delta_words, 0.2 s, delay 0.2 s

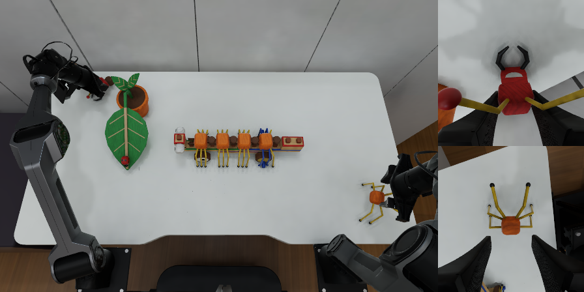R 444 719 165, -1 100 1, -26 1 -97, 58. L -399 810 560, 28 90 35, -70 -6 71, 40. Camera 854, 1 93 38, 100 -1 0

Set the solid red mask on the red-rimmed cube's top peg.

R right 0 tipaway 0 open 1 L right 1 up 33 away 2 tipaway 1 close 40
